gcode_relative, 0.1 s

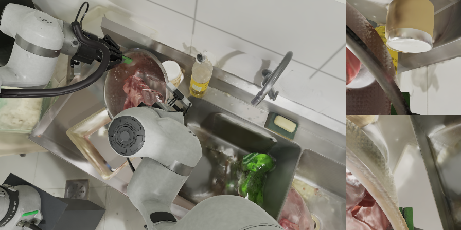R 435 67 475, 43 9 -90, -29 -93 -23, 4. L 572 253 492, 39 -66 -64, 82 56 -7, 4. Camera 219 -83 1176, 33 16 -93, 43 -90 0

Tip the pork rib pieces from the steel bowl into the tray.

T1 G91 G1 X-2.6 Y-4.2 Z-0.2 A-0.3 B-0.7 C-0.1 S0.0
T2 G91 G1 X-2.6 Y-4.6 Z0.9 A-0.5 B-0.8 C-0.2 S0.4
